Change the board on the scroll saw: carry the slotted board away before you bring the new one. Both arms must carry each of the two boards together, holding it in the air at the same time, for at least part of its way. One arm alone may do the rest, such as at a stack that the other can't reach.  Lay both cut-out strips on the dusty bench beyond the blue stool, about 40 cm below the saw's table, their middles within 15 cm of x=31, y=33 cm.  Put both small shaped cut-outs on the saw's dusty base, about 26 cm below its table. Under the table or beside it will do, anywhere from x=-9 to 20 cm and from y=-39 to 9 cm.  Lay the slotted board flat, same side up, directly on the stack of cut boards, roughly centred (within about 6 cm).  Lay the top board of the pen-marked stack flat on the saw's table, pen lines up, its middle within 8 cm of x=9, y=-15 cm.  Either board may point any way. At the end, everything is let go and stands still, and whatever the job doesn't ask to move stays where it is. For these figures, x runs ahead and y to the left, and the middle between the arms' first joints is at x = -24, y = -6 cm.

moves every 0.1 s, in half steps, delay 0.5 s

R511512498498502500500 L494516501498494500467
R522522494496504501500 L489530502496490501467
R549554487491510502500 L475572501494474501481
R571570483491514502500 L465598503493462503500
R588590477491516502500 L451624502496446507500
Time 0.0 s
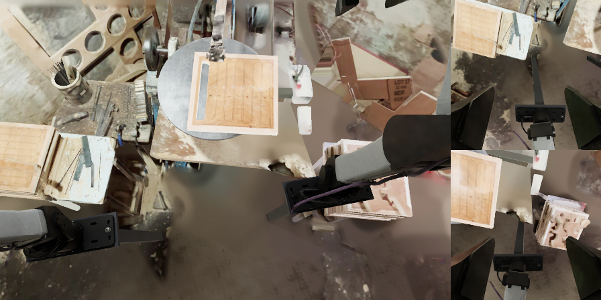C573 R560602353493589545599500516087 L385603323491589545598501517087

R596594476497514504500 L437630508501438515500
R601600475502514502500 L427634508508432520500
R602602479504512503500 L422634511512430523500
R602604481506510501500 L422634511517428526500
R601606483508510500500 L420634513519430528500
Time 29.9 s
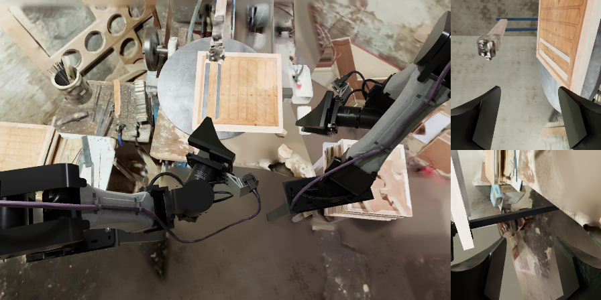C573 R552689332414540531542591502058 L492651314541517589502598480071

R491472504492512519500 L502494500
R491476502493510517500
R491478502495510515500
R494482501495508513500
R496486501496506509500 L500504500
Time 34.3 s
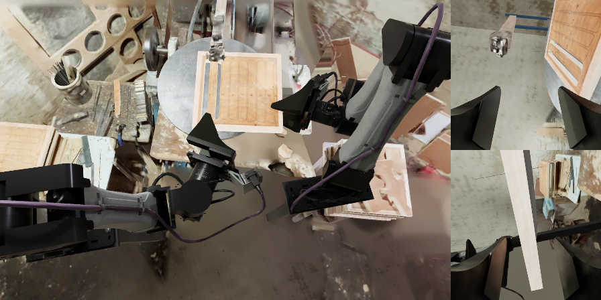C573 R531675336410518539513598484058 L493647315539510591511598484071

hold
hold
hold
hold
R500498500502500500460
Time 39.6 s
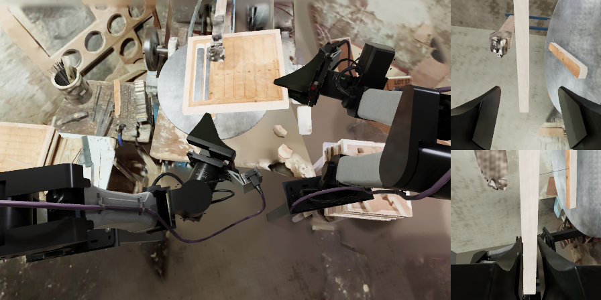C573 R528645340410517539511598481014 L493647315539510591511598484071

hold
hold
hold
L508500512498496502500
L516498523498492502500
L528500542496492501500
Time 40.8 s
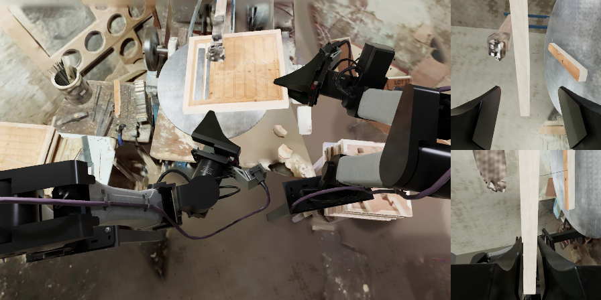C573 R529646340410518540511598481014 L495648318537512592508598484071

L516488513
L512488511
L512488511
L510488510
L510488510
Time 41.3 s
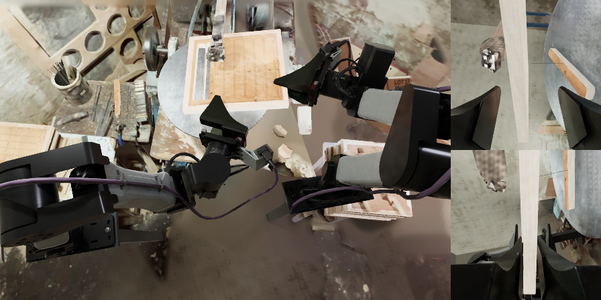C573 R529646340410518540511598481014 L498650327535514593508598483071

L508488510
L505494505
hold
hold
hold
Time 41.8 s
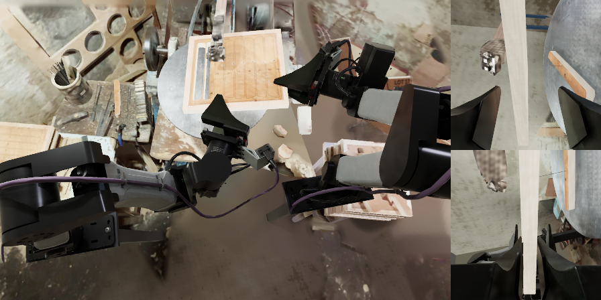C573 R529645340410518540511598481014 L499649327535513593509598482071

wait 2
L500500500500500500460
L500500500500500500460
L500500500500500500460
L500500500500500500467
L500500500500500500474
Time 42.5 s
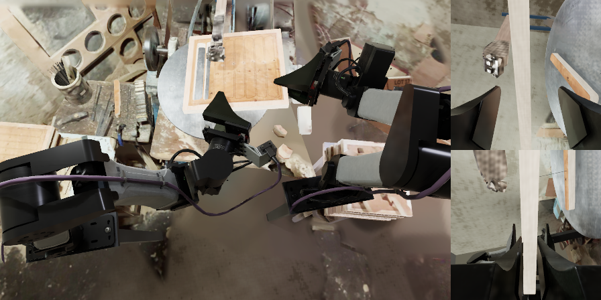C573 R529645340410518540511598481014 L500648328535513593510598483071

L501504496500500502485
L501504496499502504485
L501504496499500504485
R501498496 L500504498
R503498496500502502490 L502504500499502504490
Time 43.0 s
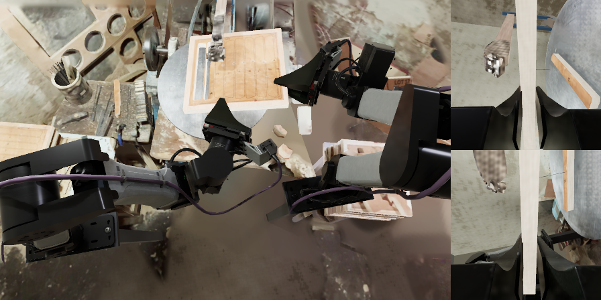C573 R529646340410518540512598482014 L500648329535512593512598483015

R515498497500506500490 L511504506502508502490
R525498495500512500490 L520506510502514502490
R544500492500522500490 L541508518502524500490
R559504491498530498490 L555514523502534500490
R570510487498536498490 L568520528500542500490
R574514484496540497490 L573522531500546502490
R574516484496540497490 L577526534502548502490
R572518486496540497490 L577528534502548502490
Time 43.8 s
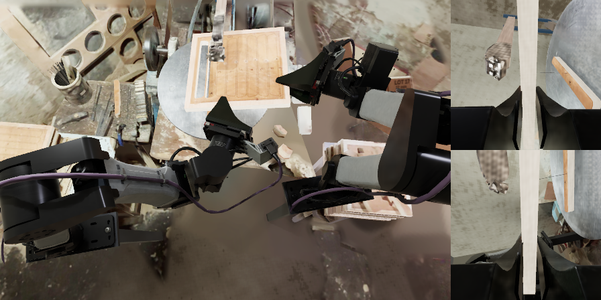C573 R531644341412518543512598483015 L501647330537511592513598483015

R564518486496536497490 L573528531501546504490
R558518487496534499490 L570528528501544504490
R545518489496528501490 L557528521501538506490
R535518489496524501490 L546528517501532506490
R518520489495516503490 L531528510500524508490
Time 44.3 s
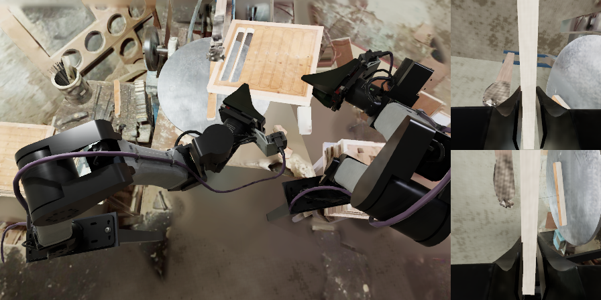C573 R545643341425519563510598483015 L513647337557508582513597481015

R508518489495510503490 L522528504498518508490
R500518490493506505490 L510526500498512510490
R498516491495502505490 L507524497498510510490
R496516491495502505490 L503524495498508510540
R496516491495502505490 L503524495500508510540
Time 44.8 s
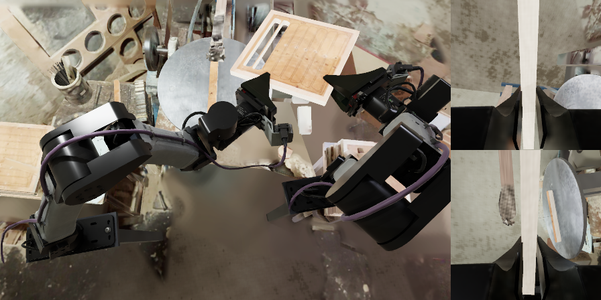C573 R558643341443520580509598482015 L527648344576504565512597480015

R496518491495502505490 L492520490500506508539
R498518489495502505490 L478506489502502502509
R516520489495508507490 L452492482503498496505
R533520488495512507490 L435478479504496493500
R564526484492522511490 L423464468494488487493
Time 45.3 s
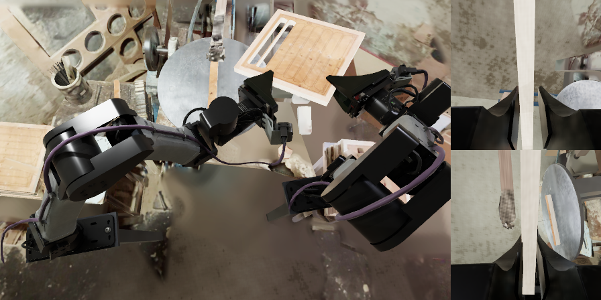C573 R559643341446520582509598482015 L528649345578505562511597479021

R583524480491526513490 L422448462488480479493
R602526471494528509490 L436424461476466465495
R601530461496528507490 L444414462468452455500
R592540447496526507490 L455428460455440448500
R579548438496522509490 L450454466445428446500
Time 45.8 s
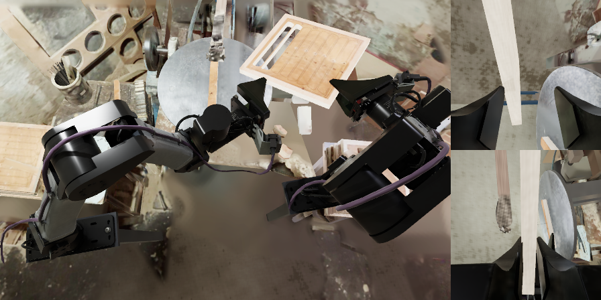C573 R564647340452522585507597479015 L523659340580515559500597475060

R567556430494518511490 L440478472439420445500
R556560423493516513490 L433486477439416445500
R541562416495512515490 L434480481445414440500
R530560412498508518490 L438470482452414435500
R516560409502506523490 L439468480460414433500
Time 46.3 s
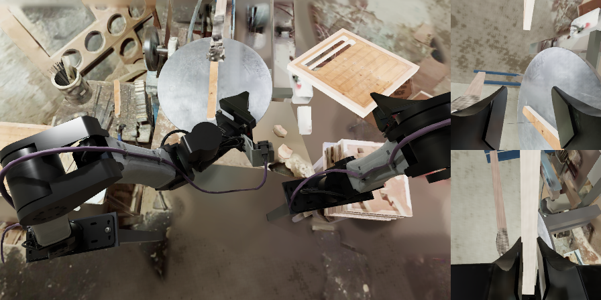C573 R591655334476527593501596473015 L514655330571520568516589457055

R504554407503504525490 L440472474466416436500
R492546405505500527490 L442474472472420437500
R484540405508498530490 L445474471476422438500
R473532409512496533490 L446474475482424437500
R462526415513494535490 L447474477485426440500
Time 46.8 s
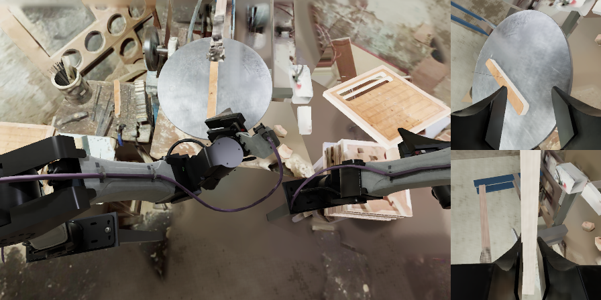C573 R613672316495533594503594467015 L505660323544536582555562443055

R449514427517492540490 L450476494490430445500
R441508435520490541490 L454478507494436448500
R434502452524488543490 L461478523501446455500
R427500467526488546490 L467482534505454464500
R421494488528486546490 L476476538509466473500
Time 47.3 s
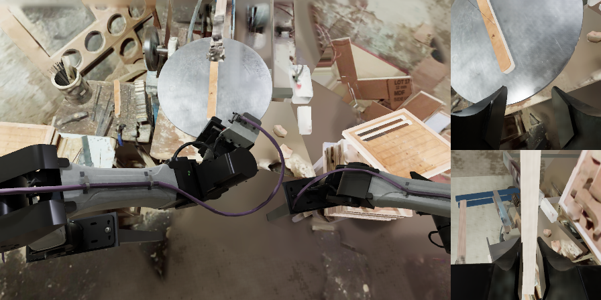C573 R627690291508538592509592461015 L497665316520547586587531463055

R420488503530486547490 L486472532512476480500
R419480519531486547490 L493472523513484486500
R420480523530486545490 L495472517512486490500
R419476527526484544490 L495472517512488490500
R421472529524484542490 L495472517512488490500
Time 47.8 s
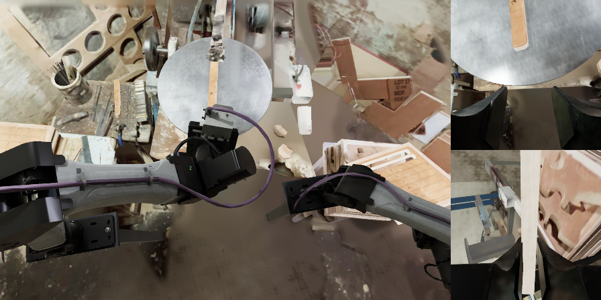C573 R632704272513543589512589456015 L490668316506554584599509488055

R420468531524484542490 L495472517512488492500
R420468531524484542490 L495472517512488492500
R420468531524482542490 L497474514511492494500
R420468531524482542490 L500476510509494496500
R425464530523484539490 L503480507505498495500
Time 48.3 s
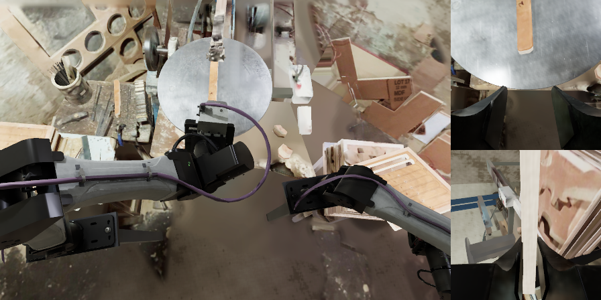C573 R632708269513541590509590458015 L490668317504554584600505492055

R433456528521484537490 L505484503503500495500
R446450524520488534490 L506488501
R453450521520492534490 L506490501
R461450521518494532490 L504494501
R469452520519498528490
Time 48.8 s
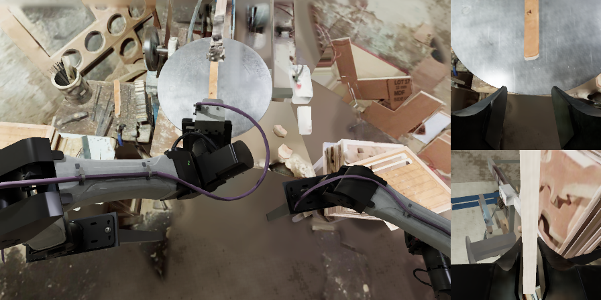C573 R629710269511539591507591460015 L488667319501550587600504497055

R480454518518502524490
R489458516517506520490
R497460514515508515490
R502464513514508513490
R504470509510508510490
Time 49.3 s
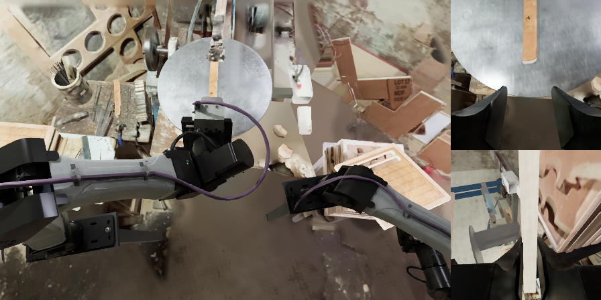C573 R624709270502539592504592461014 L489665319501549587600502497055

R507474507509508508490
R505478507509506506490
R503480507507504505490
R499482504507502507490
R497484504505500507490
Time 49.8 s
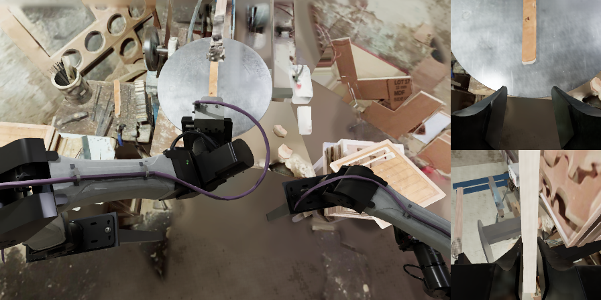C573 R621707271498536593499593464014 L489665319502549587600501497055

R495484503505500507490
R496486501505500505490
R496486501503500505490
R495486503503498505490
R495486503503498505490
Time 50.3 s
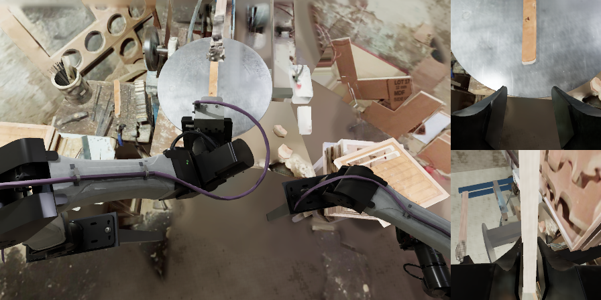C573 R622706272501534594498594466014 L489665319502549587600501497055

R496502501503500505490 L500510512
R494518499503500505490 L501516527500504500500
R495546497503500505490 L501528549500508500500
R492572498505498505490 L501544559498510502500
R488580498505498505490 L502556553497510505500
R488574498 L506562540496510507500
R489566492 L508562524494510509500
R490568488491492494490 L509552516495508507500
R490568488487492491490 L506546513495506505500
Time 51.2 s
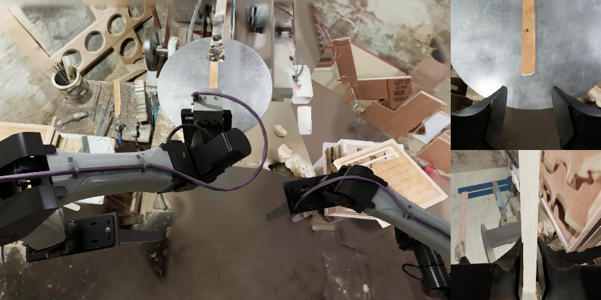C573 R623708271501534594497594466014 L489664324503548588600499497055

R488572487486490489490 L506542511497504505500
R488572487486490489490 L506540509497504505500
R488572487484488489490 L507538507495504505500
R488572487484488489490 L507536507495502503500
R488570487482488486490 L507534505
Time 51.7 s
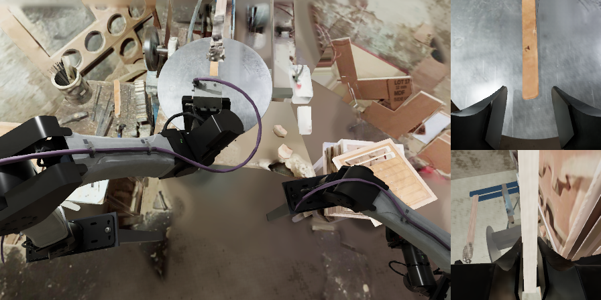C573 R622717272502526597490596474015 L489668333505548588600499495055

R489574486481488484490 L508536510
R489576486479486484490 L510536512
R489574486479486482490 L510534512
R489572486477486481490 L509532506
R489572486477486481490 L510530502
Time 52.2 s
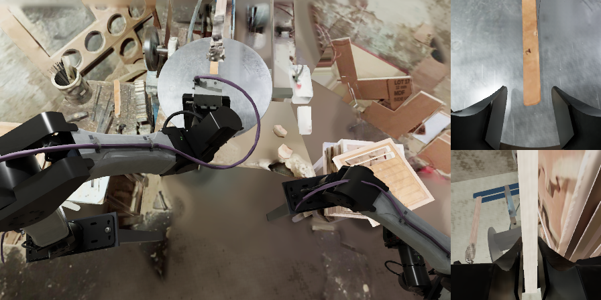C573 R622720272504524597487596477015 L489670335505548588600500494055

R489572486477486481490 L508530500
R489572486477486481490 L508530500
R491570486477486481490 L508530500
R493566486477488481490 L506526499
R495562485477488481490 L504514499
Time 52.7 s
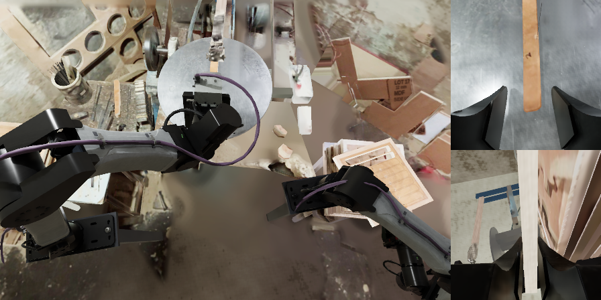C573 R622721272504522597485597478015 L489671337505548588600500494055

R495558485479488482490 L504506499
R497552485481490484490 L500506498
R498544487483490484490 L498506498
R500536488484492487490 L498506498
R500530490486494489490 L498506498
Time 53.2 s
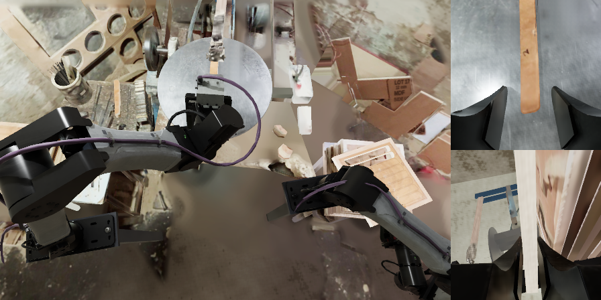C573 R622723272504523597486597478016 L490674337505549587600501493055

R500526490488494489490 L496504497
R499516494491494492490 L496504497
R499508496495496495490 L496504497
R499502496 L496504497
R499502496 L496504497
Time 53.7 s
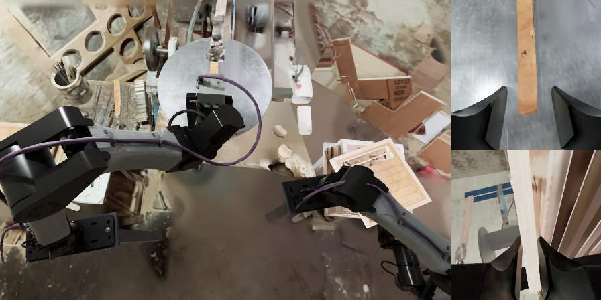C573 R621726272503526596490596474019 L490674337506549587600500493054

R499502496 L496504497
R499502496 L496504497
L496504497
L496504497
L496504497
L496504497
L496504497
L496504497
R498502498498498498536 L496504497500502502460
R498502498498498498536 L496504497500502502460
R501498496498498500529 L496504497500500502461
R511470506509508504500 L496504497500500502478
R510466490502500502500 L496504497500500502479
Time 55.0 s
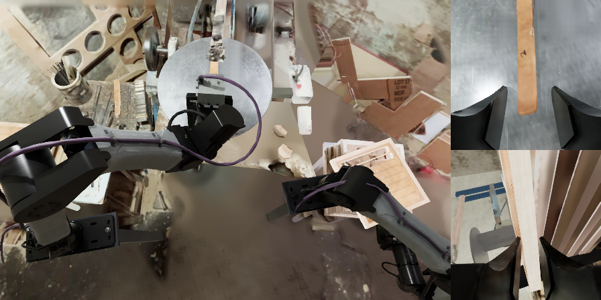C573 R621729271502530595493595470021 L490674337506549587600500493054

R509462473494492501500 L494504499500500502479
R509458453484482501500 L494500499
R514454438476478497500 L496498497
R519454447481482494500 L492480498
R524456460489490494500 L488460500
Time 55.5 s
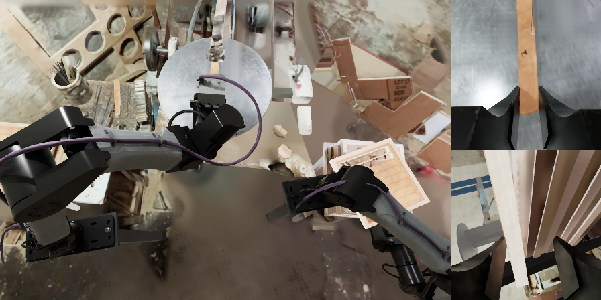C573 R619733269497536593497593463057 L491674337506549587600501493021

R523458484 L458434504500494502490
R522458502509508498500 L433406509502488502490
R526450515516514499500 L392404521504480499490
R526444522520518500500 L367408531509474496490
R528440524522520500500 L346444535507472497490
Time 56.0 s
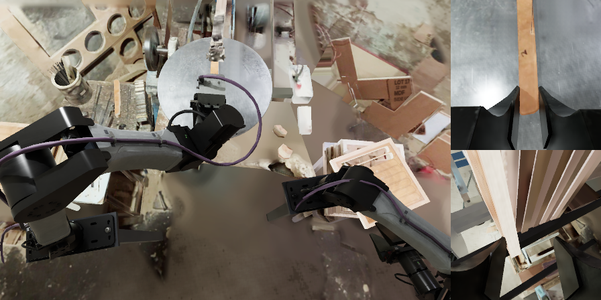C573 R617732259480552583505585448057 L490674337506549587600501493021

R529440526522520500500 L342476538502472498490
R529440526522520500500 L353504544496474497490
R527442528522520502500 L367516555495476493490
R519448530524520505500 L386524571494480487490
R510456531521516506500 L398536582493484484490
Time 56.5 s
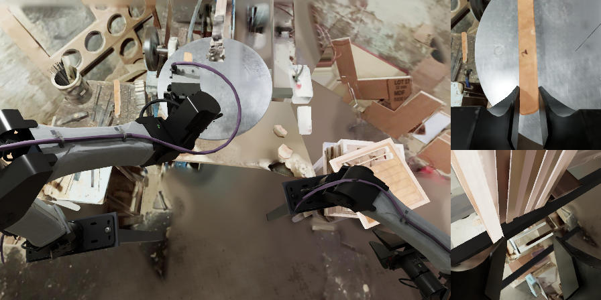C573 R616735255475558577510581442057 L471666339494552585600507502021

R502466529519514508500 L403560587491486486490
R502474523515510507500 L410570592491490486490
R499482516511508504500 L420566606499492485490
R498492510505504503500 L423560619507492487490
R499498506 L423564619512492490490
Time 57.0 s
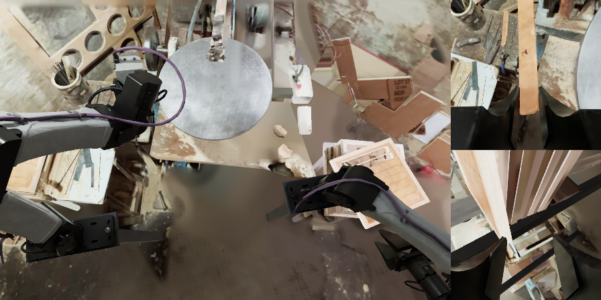C573 R620731255479557579510582444057 L436676345473562574596514523021

R498502502 L420572615514492493490
R496504501 L421582611514496493490
R496504499 L423588609516498493490
R496504501 L433596611518506491490
R496504501 L443600613520512490490
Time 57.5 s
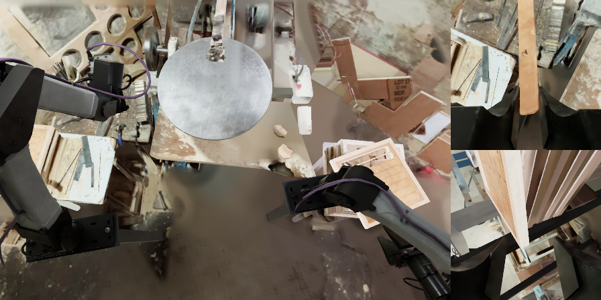C573 R620727258482551584505586450057 L412700354466576556593518533021

R496504501 L461606617522522484490
R496504499 L474610621525530478490
R498504500 L492608621527536475490
R498504500 L506606615528542473490
L515594599527540475490
